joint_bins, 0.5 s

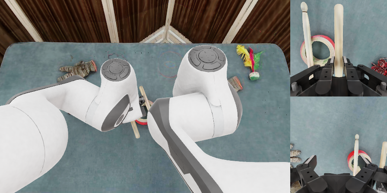R joints 10 -10 7 -142 0 133 128, 440 -125 209, 1 -2 -100, -40 92 -2, 85. L joints -6 8 -16 -139 3 148 87, 461 58 112, 2 -2 -100, -41 91 -3, 16. Camera 218 -18 852, 38 2 -92, 8 -100 1

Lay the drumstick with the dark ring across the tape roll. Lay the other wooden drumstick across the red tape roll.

123 93 117 116 125 105 115 255 120 151 130 145 137 132 119 0
